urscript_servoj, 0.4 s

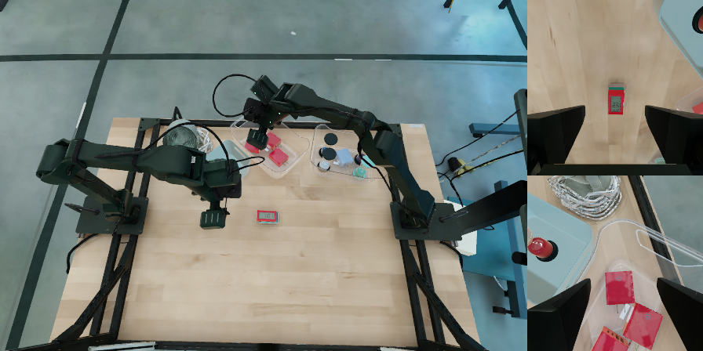R joints -28 137 129 -50 -8 -13, 272 59 129, 13 52 -85, 97 -25 0, 63. L joints 2 87 74 -57 1 0, -1 125 172, -1 -34 -94, 100 0 -1, 61. Camera -264 23 935, 41 0 -91, 2 -100 1
servoj([-0.4917, 2.3988, 2.2481, -0.8773, -0.1444, -0.2304]) # right
rq_move(53) # right
servoj([0.0269, 1.5187, 1.2898, -0.9993, 0.0114, -0.0022]) # left
rq_move(59) # left

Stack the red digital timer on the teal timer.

halt
